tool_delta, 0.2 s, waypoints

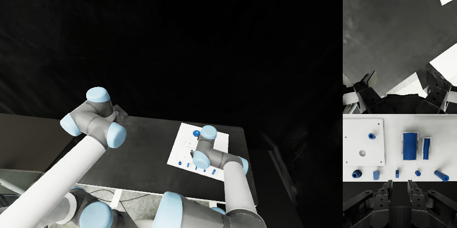R 194 857 448, 0 100 0, 95 0 -30, 27. L -273 657 472, 0 100 3, 71 2 -70, 85. Camera 964, 2 71 70, 100 -3 0

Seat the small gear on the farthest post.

R500423510500500500501 L500500500
